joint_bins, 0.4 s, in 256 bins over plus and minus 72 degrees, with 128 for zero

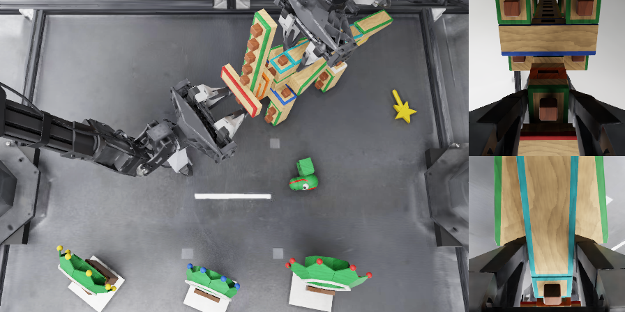R joints -42 11 8 19 66 96, 226 -110 141, -19 27 -94, -82 -58 0, 31. L joints 6 22 39 -35 -58 -163, 156 -15 118, 58 -80 -15, 81 58 1, 31. Camera -156 -1 806, 29 0 -96, 0 -100 0

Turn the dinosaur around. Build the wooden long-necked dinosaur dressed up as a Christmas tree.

128 128 128 128 128 128 0 129 128 127 129 128 128 0
